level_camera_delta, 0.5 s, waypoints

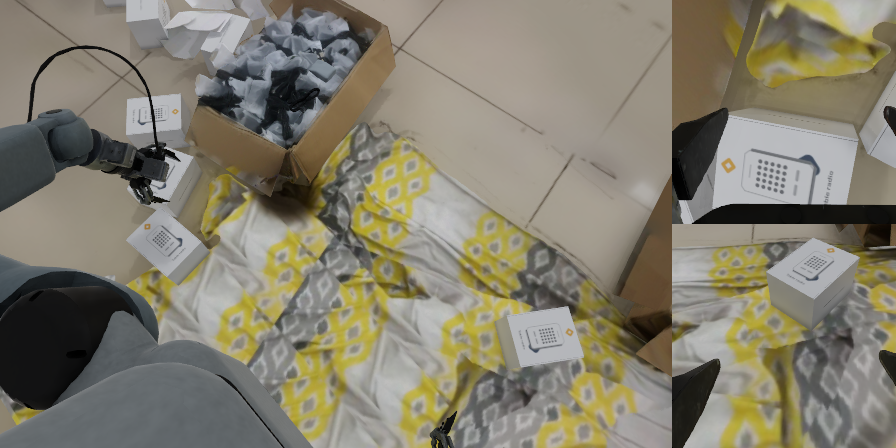R 264 951 -42, 50 58 64, 79 1 -61, 101. L -383 1017 495, 37 91 15, -21 25 -94, 97. Camera 1181, 0 93 36, 100 0 0

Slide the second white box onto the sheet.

L422520563503511512499
